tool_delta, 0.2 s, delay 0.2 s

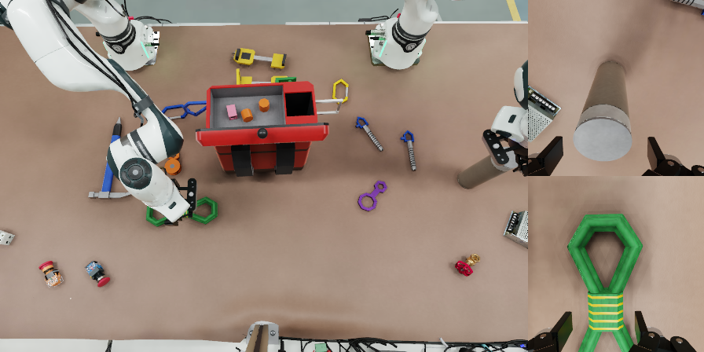R -292 987 240, 0 100 1, 5 1 -100, 70. L 679 827 352, 33 94 9, -23 -1 97, 89. Camera 1039, -2 94 33, 100 2 0

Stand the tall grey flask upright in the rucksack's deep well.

R500500500500500500501 L503496511501500500501
